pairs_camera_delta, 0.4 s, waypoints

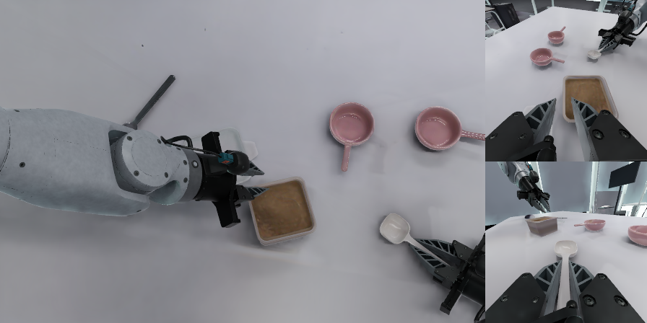R 280 135 969, -78 -45 44, 61 -73 33, 9. L 25 34 943, 69 6 72, 24 92 -31, 25. Camera 978, 0 -32 -95

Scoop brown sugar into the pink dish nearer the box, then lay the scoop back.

R: position x=-23 y=-21 z=-59 rotation rx=-21.5 ry=-11.6 rz=+16.3 grip=-9 | L: position x=+2 y=+6 z=+18 rotation rx=-0.2 ry=+0.0 rz=+0.1 grip=-17
